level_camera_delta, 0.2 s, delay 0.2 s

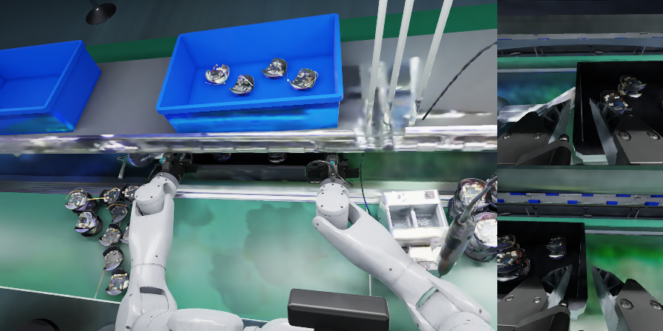R 64 878 556, 14 38 92, 99 -1 -15, 29. L -412 870 630, 14 37 92, 99 0 -15, 29. Camera 987, -19 83 53, 98 22 0

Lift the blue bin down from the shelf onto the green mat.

R497487487498500501501 L497492485497500500499
